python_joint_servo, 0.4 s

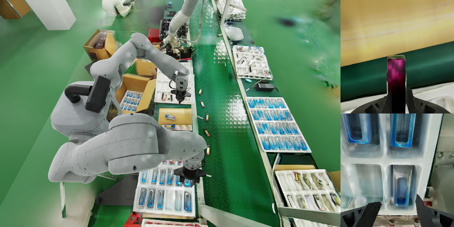R joints 42 -91 -77 -101 77 38 39, 389 -244 157, -3 -48 -87, 100 -6 0, 36. L joints 4 -20 19 -97 -2 14 -66, 375 337 70, -1 0 -100, -97 23 1, 15. Camera 307 -283 917, -1 52 -86, 100 0 -1
right.servo_j([0.726, -1.592, -1.349, -1.759, 1.344, 0.664, 0.674])
right.gripper.move(0.036)
left.servo_j([0.075, -0.356, 0.336, -1.695, -0.035, 0.247, -1.159])
left.gripper.move(0.015)

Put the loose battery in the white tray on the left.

right.servo_j([0.926, -1.318, -1.239, -1.916, 1.426, 0.429, 0.648])
right.gripper.move(0.044)
left.servo_j([0.162, -0.189, 0.255, -1.648, -0.044, 0.230, -1.144])
left.gripper.move(0.000)
